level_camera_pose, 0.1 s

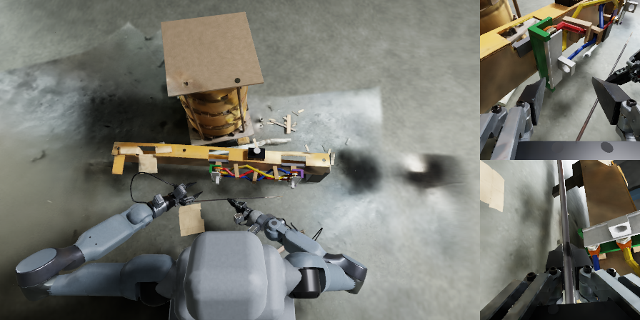R -45 1318 281, -74 36 57, -3 -86 51, 9. L -190 1181 310, 70 48 53, 60 0 -80, 54. Camera 1546, 1 93 36, 100 -1 0
R489830320426536557497414551009 L453795328570548553560500420054

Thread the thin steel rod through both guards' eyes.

R489819329426524562498406533000 L453795328570548553560500420055
